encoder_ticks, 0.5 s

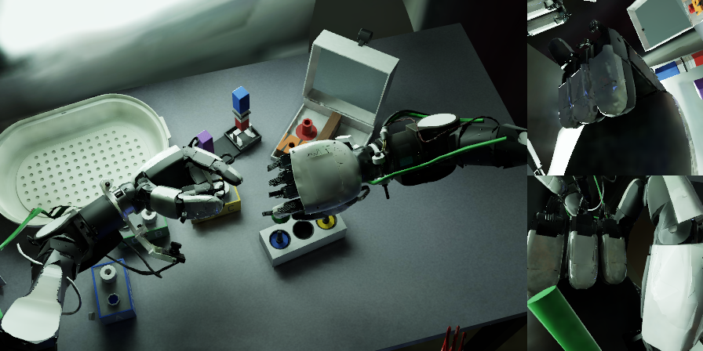R joints -27 -60 62 -63 51 -33, 370 -20 144, -33 46 -82, -12 -89 -45, 6, tips 42 89 65, 44 57 69, 24 75 5, 38 73 -10, 51 70 -25. L joints 47 -83 110 46 -70 -84, 410 64 197, -41 -59 69, 65 -73 -23, 38, tips 34 -100 76, 37 -37 79, 22 -73 12, 37 -72 -1, 51 -71 -14. Camera -18 164 1008, 46 -17 -87, -35 -94 0
1737,1368,2749,1334,2623,1678,6,42,89,65,44,57,69,24,75,5,38,73,-10,51,70,-25,2582,1099,3303,2568,1251,1089,38,34,-100,76,37,-37,79,22,-73,12,37,-72,-1,51,-71,-14

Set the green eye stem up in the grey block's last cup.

1791,1326,2823,1126,2526,2039,0,42,89,65,45,57,69,24,75,5,38,73,-10,51,70,-25,2582,1099,3303,2568,1251,1089,43,34,-100,76,37,-38,78,22,-73,12,37,-72,-1,51,-71,-14
